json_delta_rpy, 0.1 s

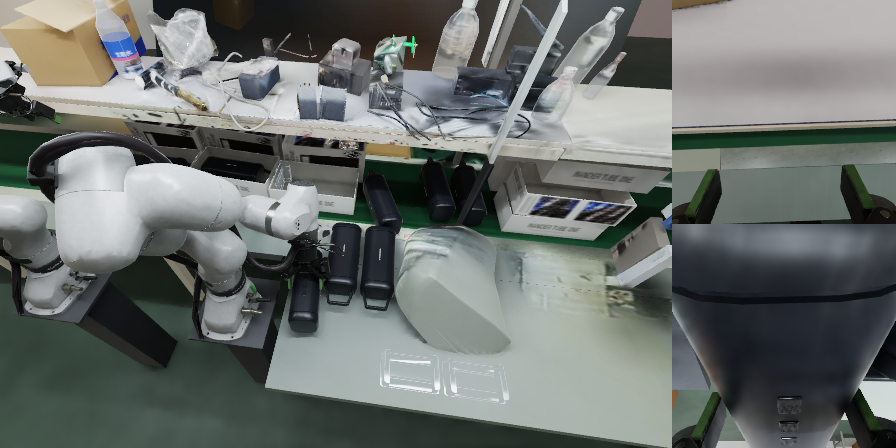R 15 -554 98, -43 -4 -90, 12 -99 -1, 91. L 351 358 403, 50 1 -87, 0 -100 -1, 91. Camera -441 -712 1004, 62 8 -78, 13 -99 0

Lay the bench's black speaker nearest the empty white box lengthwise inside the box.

{"right": {"position": {"x": 0.2, "y": -0.2, "z": -2.1}}}
